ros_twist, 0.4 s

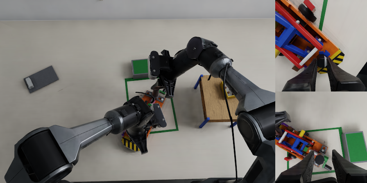R 354 -63 137, 0 51 -86, 100 2 1, 36. L 192 5 56, -4 4 -100, -95 -30 2, 20. Camera 3 3 850, 41 -1 -91, -2 -100 0

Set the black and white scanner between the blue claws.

right_twist: {linear: {x: 0.000, y: 0.000, z: 0.000}, angular: {x: 0.00, y: 0.00, z: 0.00}}
right_gripper: {position: 0.036}
left_twist: {linear: {x: -0.005, y: -0.022, z: 0.000}, angular: {x: 0.00, y: -0.01, z: -0.27}}
left_gripper: {position: 0.000}
